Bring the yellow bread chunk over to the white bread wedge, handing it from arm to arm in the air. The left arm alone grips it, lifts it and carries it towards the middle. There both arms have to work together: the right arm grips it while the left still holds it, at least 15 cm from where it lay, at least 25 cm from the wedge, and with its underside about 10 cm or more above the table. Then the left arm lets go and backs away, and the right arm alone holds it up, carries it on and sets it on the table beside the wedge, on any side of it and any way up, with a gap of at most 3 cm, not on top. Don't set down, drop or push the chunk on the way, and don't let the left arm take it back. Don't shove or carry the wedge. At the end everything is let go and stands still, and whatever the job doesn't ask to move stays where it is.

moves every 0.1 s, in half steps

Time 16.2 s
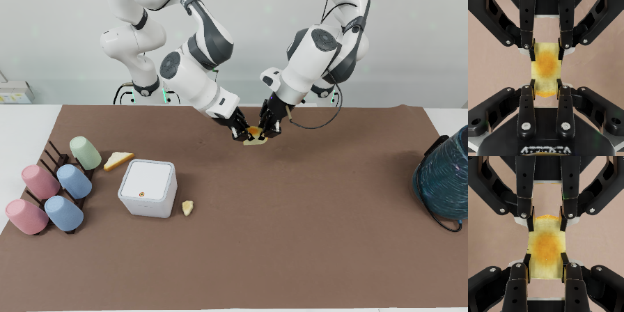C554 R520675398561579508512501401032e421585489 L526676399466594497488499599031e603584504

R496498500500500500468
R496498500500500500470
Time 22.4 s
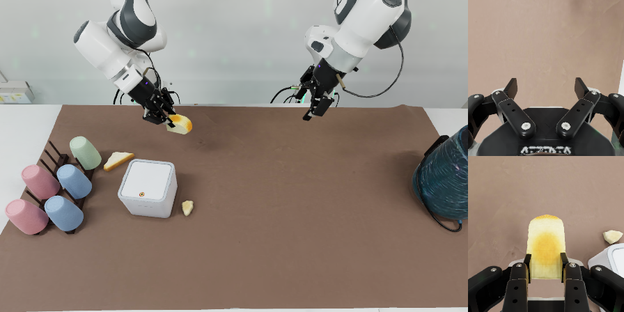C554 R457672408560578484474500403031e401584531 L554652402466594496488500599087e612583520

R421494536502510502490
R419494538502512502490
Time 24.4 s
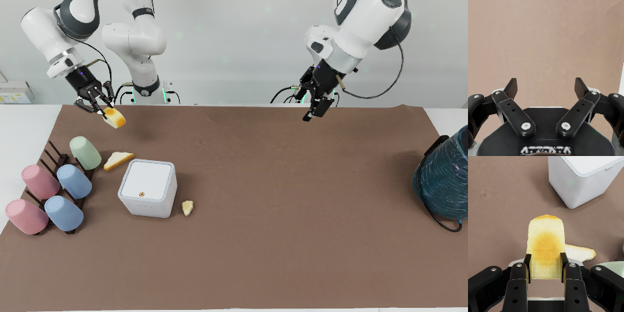C554 R401680421551578464442500419031e407592552 L554652402466594496488500599087e612583519

R460566517
R470576511502502502490
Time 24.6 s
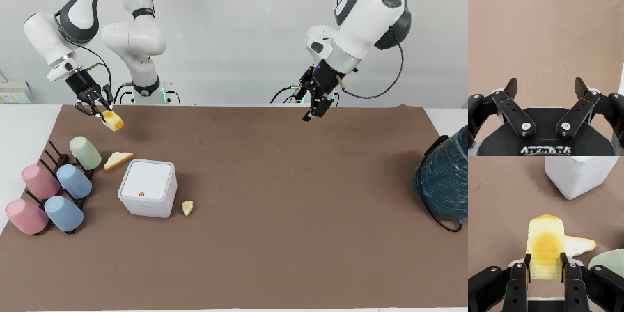C554 R398685422550578463440500420031e406592551 L554652402466594496488500599087e612583519

R480580507
R486580504502500500490
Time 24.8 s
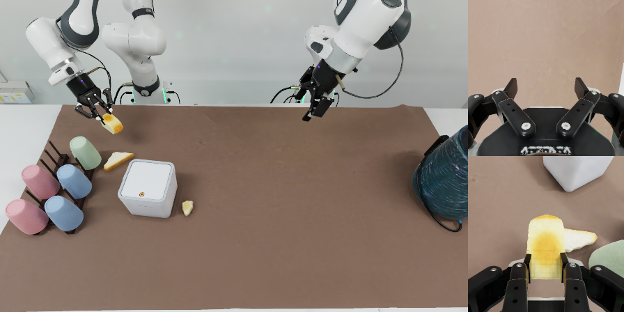C554 R396690423549579462439500421031e406591549 L554652402466594496488500599087e612583519

R494576500
R500564496
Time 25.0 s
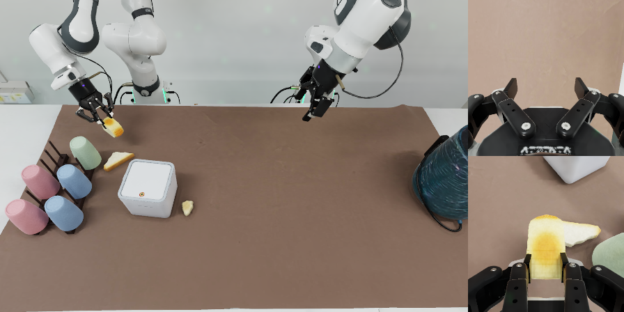C554 R395695423548579462438500421031e404589546 L554652402466594496488500599087e612583519

R504554494
R506544494
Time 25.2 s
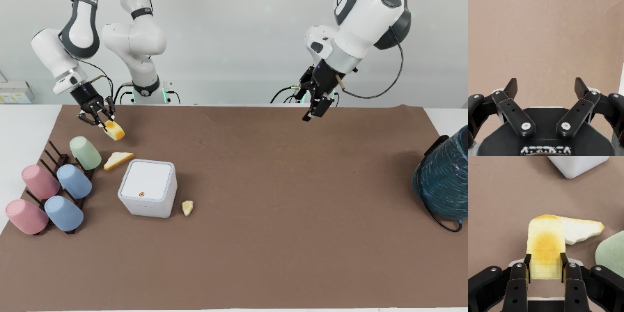C554 R395699423548579463438501421031e403588543 L554652402466594496488500599087e612583519

R506536496
R504530496
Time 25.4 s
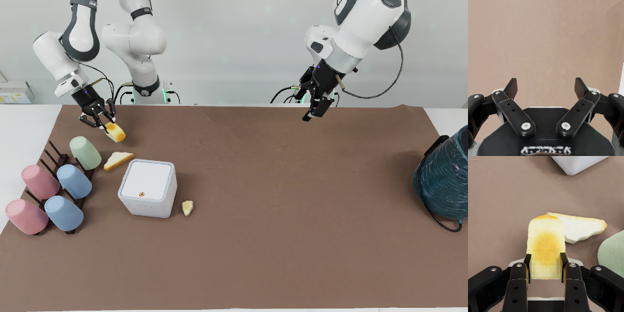C554 R395701423548579463438501421031e402587541 L554652402466594496488500599087e612583519

R504528496
R504526496e491490468
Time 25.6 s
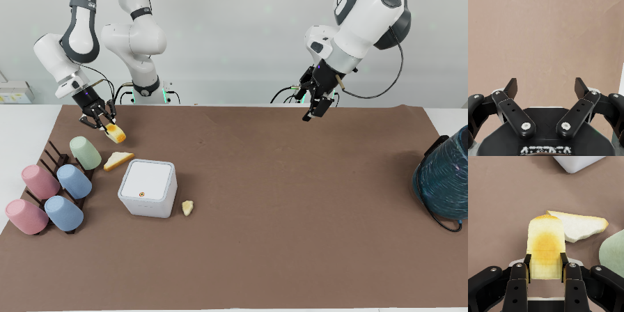C554 R395702423549579463438501421031e401587540 L554652402466594496488500599087e612583519

R506526496e493490468
R504526498
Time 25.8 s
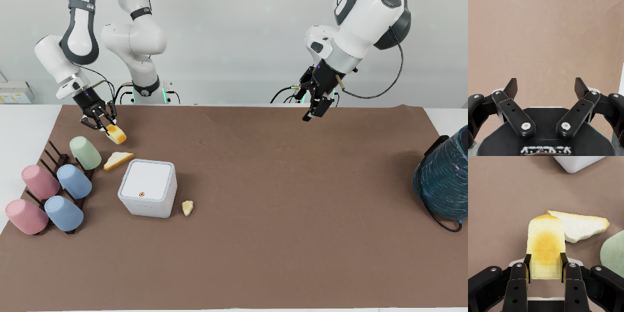C554 R395704423549578462438501421031e401586538 L554652402466594496488500599087e612583519

R504522498
R504516498
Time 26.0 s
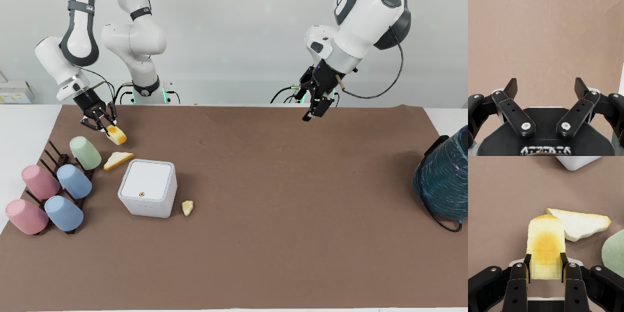C554 R395705423549579463438501421031e401586537 L554652402466594496488500599087e612583519

R504512496
R506508496
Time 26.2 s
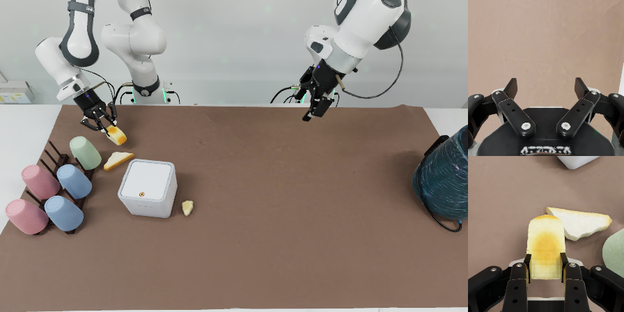C554 R395705423549579463438501421031e401586537 L554652402466594496488500599087e612583519

R506508496
R506508496
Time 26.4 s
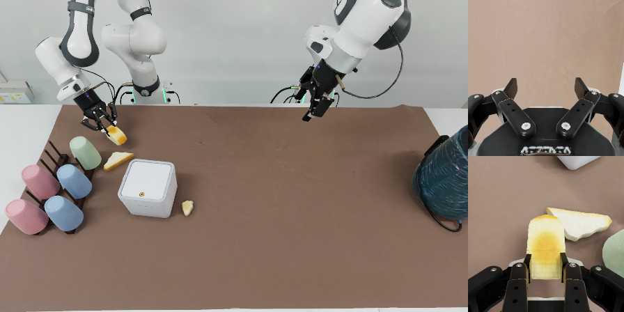C554 R395705423549579463439501421031e401586537 L554652402466594496488500599087e612583519

R504508496
R504506496
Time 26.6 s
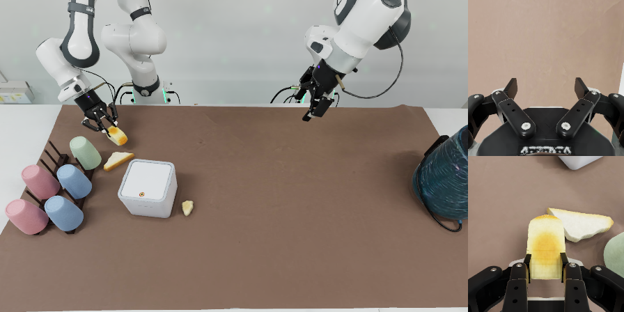C554 R395706423549579463439501421031e400586536 L554652402466594496488500599087e612583519

R500504498
hold
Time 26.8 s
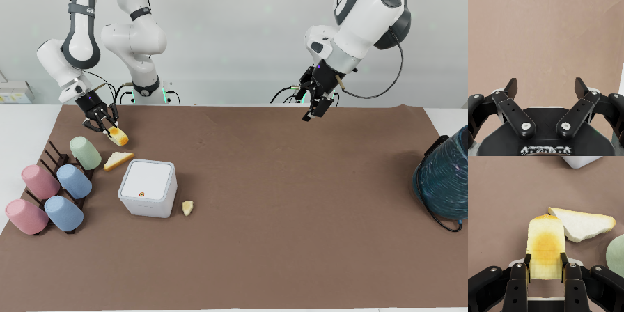C554 R396707423549579464440501420031e400585535 L554652402466594496488500599087e612583519

R496496498
R496494496
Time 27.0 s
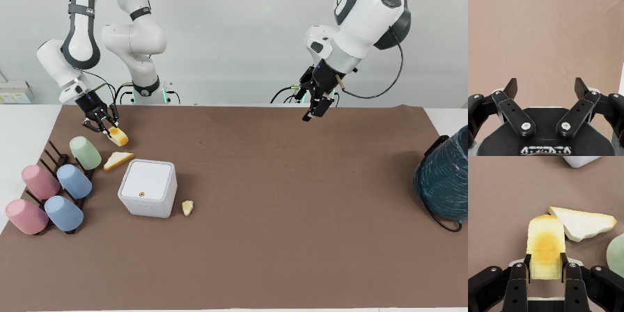C554 R395707423549579464440501420031e400585535 L554652402466594496488500599087e612583519

R498494496
R500496496
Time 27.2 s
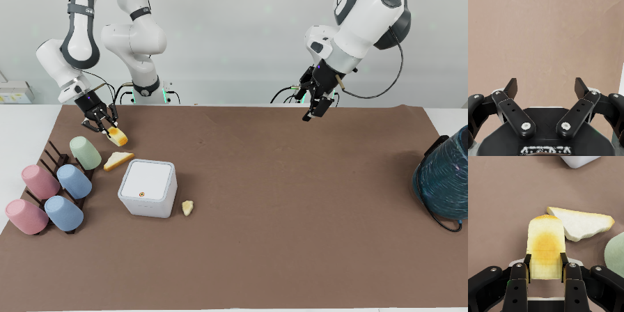C554 R395706423549579463439501420031e400585535 L554652402466594496488500599087e612583519

R502496498
hold
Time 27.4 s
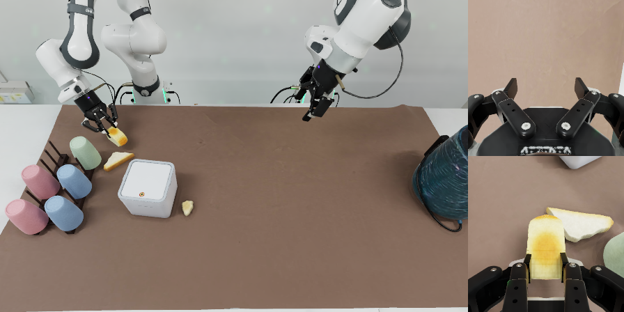C554 R395706423549579463439501420031e400585535 L554652402466594496488500599087e612583519

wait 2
R502508502
R500518502
R500532504
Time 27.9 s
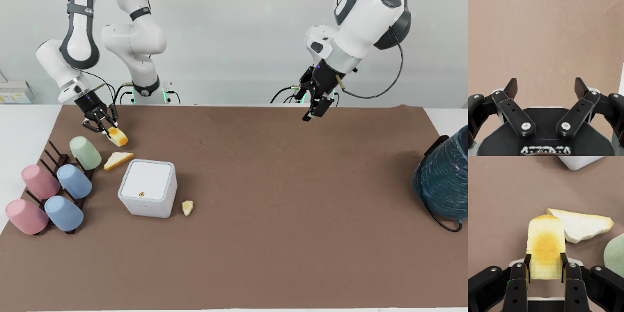C554 R396706422550578463439501420031e399585534 L554652402466594496488500599087e612583519

R498546504
R496550504
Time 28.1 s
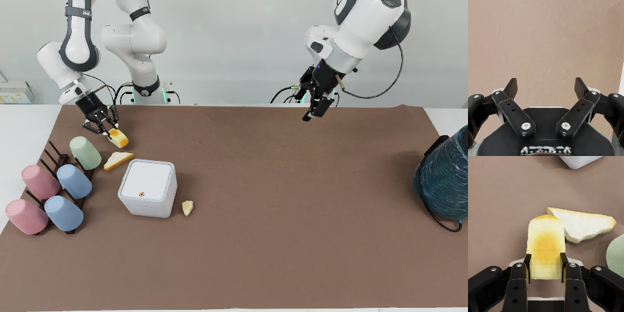C554 R396709422551578462439501420031e398585532 L554652402466594496488500599087e612583519

R496548506
R496538506
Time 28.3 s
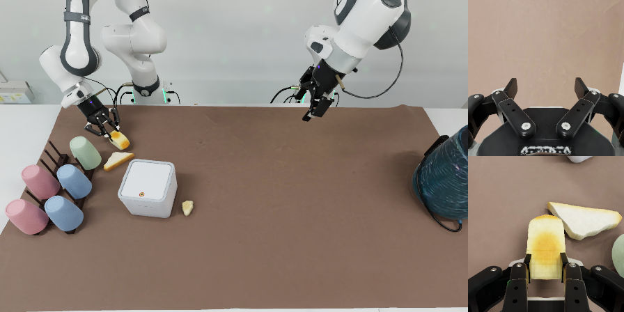C554 R396712423551578463440501420031e397584529 L554652402466594496488500599087e612583519

R496528504
R494516500
